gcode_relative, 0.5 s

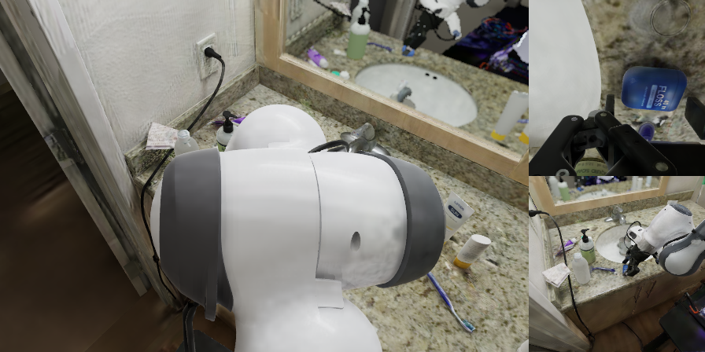R 438 340 18, 24 33 -91, -85 53 -4, 69. Camera 3 -1 813, 55 33 -76, 51 -86 -1

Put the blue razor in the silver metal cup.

G91 G1 X9.2 Y25.2 Z34.0 A6.4 B-1.7 C-0.2 S35.9
